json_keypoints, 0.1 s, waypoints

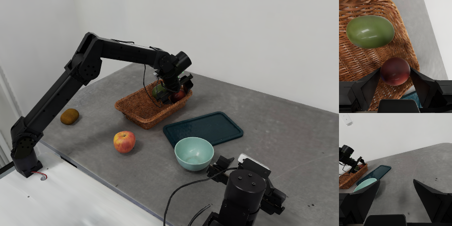R 240 -287 125, 96 12 -26, 5 -96 -26, 87. L 557 101 44, 52 6 -85, 75 -51 42, 69. Camera -199 -345 585, 68 45 -58, 54 -84 -1
{"right": {"points": [124.9, -301.8, 156.2, 237.2, -236.1, 138.8, 242.5, -338.8, 111.0]}, "left": {"points": [494.7, 93.6, 146.5, 590.4, 78.7, 62.8, 523.1, 123.9, 25.4]}}

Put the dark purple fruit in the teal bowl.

{"left": {"points": [495.5, 94.0, 147.0, 588.0, 80.0, 61.1, 525.9, 122.5, 27.1]}}
